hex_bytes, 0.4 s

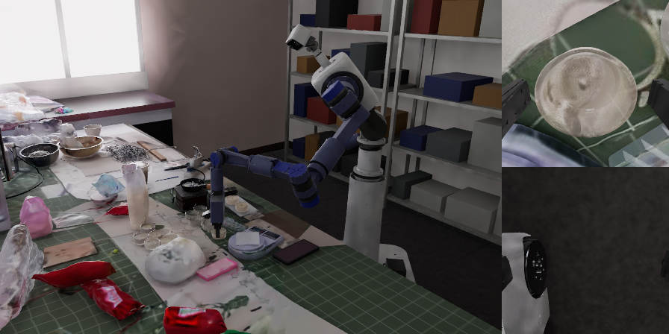R 315 1106 2439, -23 97 6, 18 -2 98, 82. L -123 808 1526, 0 100 0, -2 0 100, 72. Base. Head 26 61. Camera 839, 0 34 94, 100 0 0

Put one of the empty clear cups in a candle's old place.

8008008008008008000357FB80084580080080070B800800800800800
